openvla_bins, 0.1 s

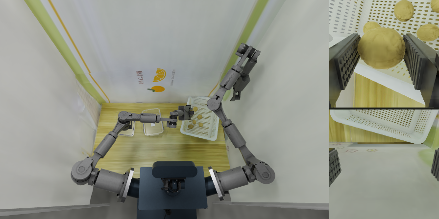R 405 -92 1084, -3 47 88, -2 -88 47, 81. L 198 22 1329, 45 -1 89, 1 100 0, 42. Camera 1324, 1 -46 -89

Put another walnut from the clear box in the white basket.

128 128 128 128 128 128 255 134 132 143 128 128 128 85
